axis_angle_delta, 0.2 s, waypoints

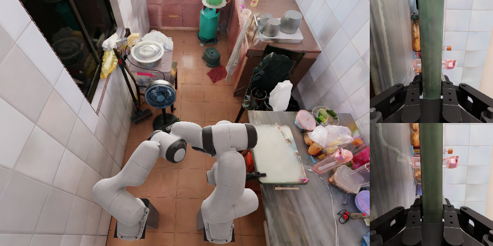R 202 -510 112, 7 -100 1, 0 1 100, 25. L 435 -494 106, -8 -100 1, 2 1 100, 25. Camera -131 -38 1259, 51 0 -86, 3 -100 2

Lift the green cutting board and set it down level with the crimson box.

right position: -1.0 1.0 -5.0; rotation: 0.99 -0.12 0.12 0.7; gripper: 0.1
left position: -1.0 0.0 -5.0; rotation: 0.87 -0.48 -0.09 1.3; gripper: 0.0
